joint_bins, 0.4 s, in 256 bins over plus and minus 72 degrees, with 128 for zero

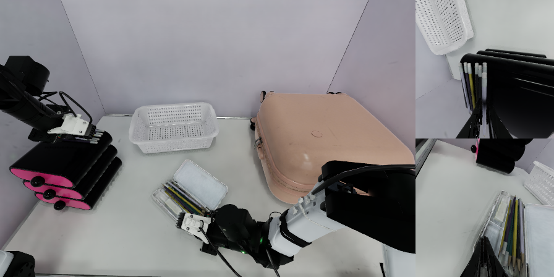R joints 71 121 45 47 5 -18, 171 52 26, 37 80 -47, 92 -24 31, 0. L joints 2 84 79 -60 3 98, 339 407 224, 43 -4 -90, -90 10 -43, 5. Camera -88 6 601, 75 0 -66, 2 -100 2

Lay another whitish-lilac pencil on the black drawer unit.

128 128 128 128 128 128 0 128 128 128 126 127 128 0
